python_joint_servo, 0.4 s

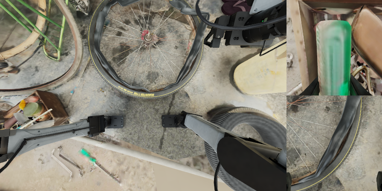R joints -13 78 98 -85 -6 -11, 274 -256 304, 45 -1 -89, -2 -100 0, 98. L joints 97 113 96 -62 -7 -29, -70 627 112, -13 18 -97, 80 59 0, 30. Camera 55 1 561, 17 -1 -98, -1 -100 1
right.servo_j([-0.230, 1.355, 1.715, -1.476, -0.100, -0.189])
right.gripper.move(0.098)
left.servo_j([1.687, 1.977, 1.678, -1.076, -0.115, -0.505])
left.gripper.move(0.030)

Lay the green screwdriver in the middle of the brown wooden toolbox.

left.servo_j([1.682, 1.960, 1.682, -1.091, -0.127, -0.510])
left.gripper.move(0.042)
